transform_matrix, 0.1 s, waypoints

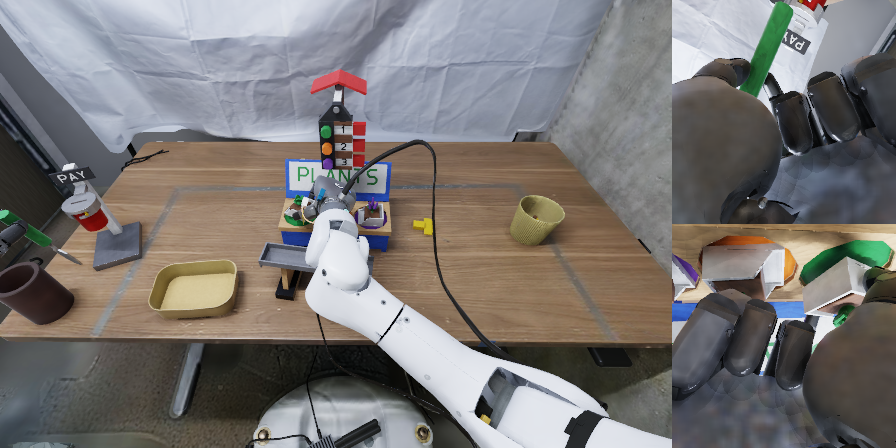R 571 106 104, 28 34 -90, -87 48 -9, 49, tips -75 -136 221, -75 -199 222, -31 -144 124, -10 -148 122, 4 -150 110. L 352 507 280, 89 -24 -38, 28 96 3, 13, tips -47 149 222, -46 172 223, -23 143 133, -4 147 129, 10 155 118. Camera 42 15 612, 69 3 -73, 3 -100 -1
right matrix: -0.398 -0.875 0.275 0.571 -0.811 0.476 0.341 0.106 -0.429 -0.087 -0.899 0.104; gripper: 0.049; thumb: -0.075 -0.136 0.221; index: -0.075 -0.199 0.222; middle: -0.031 -0.144 0.124; ring: -0.010 -0.148 0.122; little: 0.004 -0.150 0.110
left matrix: -0.356 0.278 0.892 0.352 0.135 0.960 -0.245 0.507 -0.924 0.033 -0.380 0.280; gripper: 0.013; thumb: -0.047 0.149 0.222; index: -0.046 0.172 0.223; middle: -0.023 0.143 0.133; ring: -0.004 0.147 0.129; little: 0.010 0.155 0.118

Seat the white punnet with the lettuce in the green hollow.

right matrix: -0.391 -0.882 0.264 0.571 -0.816 0.465 0.345 0.106 -0.427 -0.081 -0.901 0.102; gripper: 0.032
left matrix: -0.359 0.193 0.913 0.351 0.103 0.981 -0.166 0.557 -0.928 0.034 -0.372 0.280; gripper: 0.000
